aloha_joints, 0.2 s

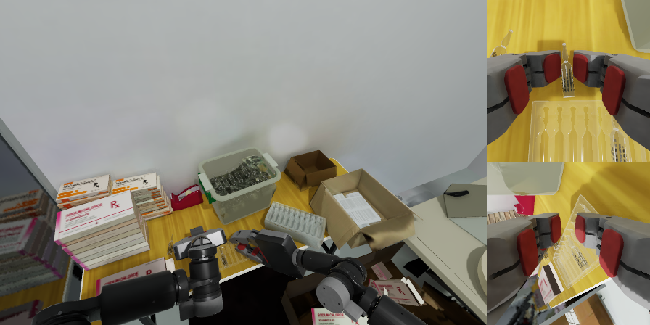R joints -87 104 -131 71 10 -30 -114, 517 21 38, 49 66 -57, -33 -47 -82, 29. L joints -110 -123 152 -34 34 72 -100, 548 165 15, 55 20 -81, 35 -94 0, 16. Torso joints 88. Base. Camera 79 -2 814, 75 0 -66, 1 -100 1
[-1.918, -2.145, 2.651, -0.586, 0.598, 1.261, -1.744, 0.15, -1.510, 1.814, -2.284, 1.244, 0.167, -0.518, -1.987, 0.28, 0.088, 0.000, 0.000, 0.000]

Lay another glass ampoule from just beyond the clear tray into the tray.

[-1.897, -2.118, 2.648, -0.707, 0.597, 1.319, -1.683, 0.15, -1.510, 1.814, -2.284, 1.244, 0.167, -0.518, -1.987, 0.29, 0.088, 0.000, 0.000, 0.000]
